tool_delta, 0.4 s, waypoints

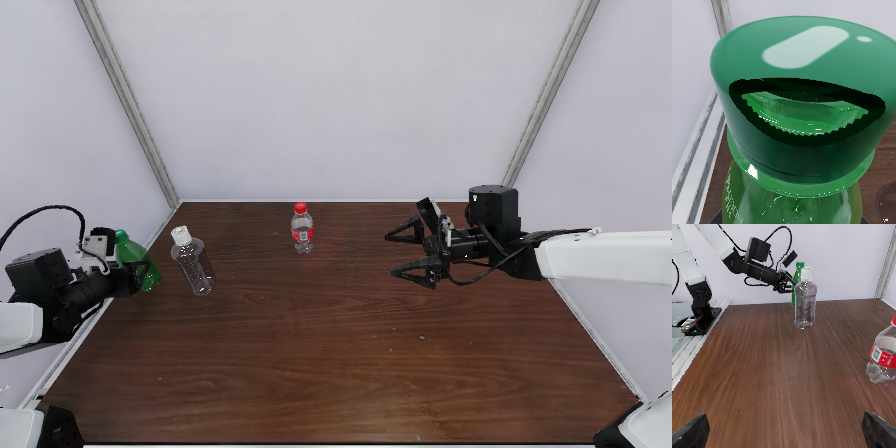R 110 377 373, -98 20 2, 2 1 100, 92. L -464 481 437, 5 39 92, 100 -5 -3, 53. Camera 575, 0 63 77, 100 0 0

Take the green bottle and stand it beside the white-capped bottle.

R500500500500500500501 L485495505502502503495
